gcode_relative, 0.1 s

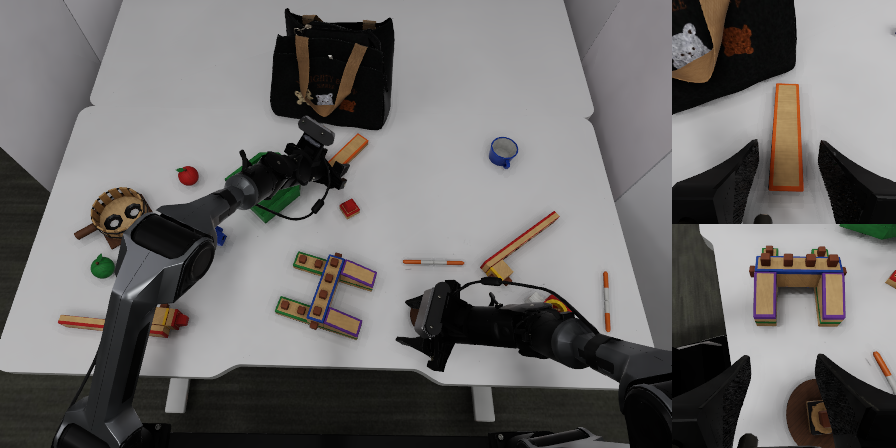R 200 -128 74, 20 68 -71, 96 -27 1, 59. L 549 11 35, 59 -49 -65, -62 -78 2, 54. Camera -3 -9 848, 44 1 -90, 3 -100 0

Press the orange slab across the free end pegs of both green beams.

T1 G91 G1 X0.0 Y0.0 Z0.0 A0.0 B0.0 C0.0 S59.2
T2 G91 G1 X1.5 Y-1.0 Z-1.7 A0.0 B-0.2 C-0.1 S55.3
